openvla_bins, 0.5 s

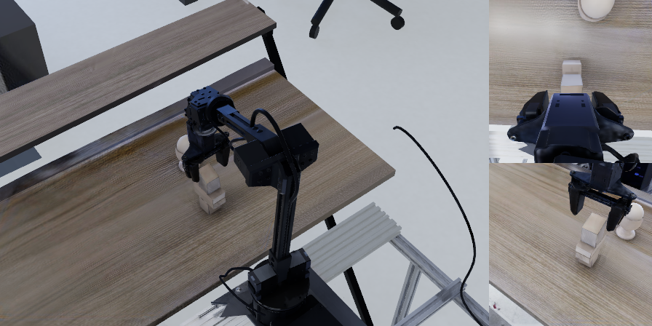R -66 7 1239, 2 70 72, 77 -47 43, 55. Camera 1032, 0 -68 -73

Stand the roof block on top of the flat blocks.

127 117 118 127 128 132 255
